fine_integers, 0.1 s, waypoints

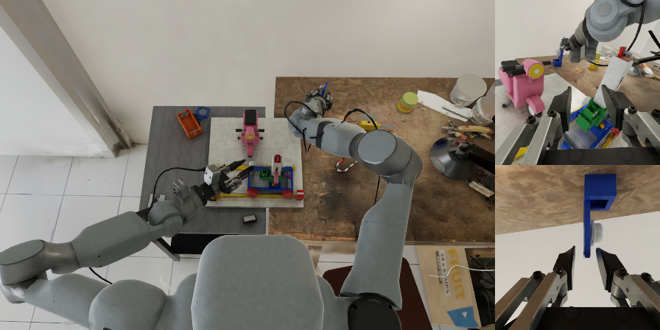R 793 -256 92, 80 -33 -50, 38 92 0, 28. L 458 23 172, 62 -76 -19, -70 -64 31, 36. Camera -7 4 1229, 40 2 -91, 1 -100 -1
79322,-25649,9222,4154,20648,-2342,2844,45832,2255,17227,19050,-5535,13444,3576

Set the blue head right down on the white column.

79761,-25635,8926,4152,20669,-2307,2912,45855,2276,17164,19086,-5559,13489,3645
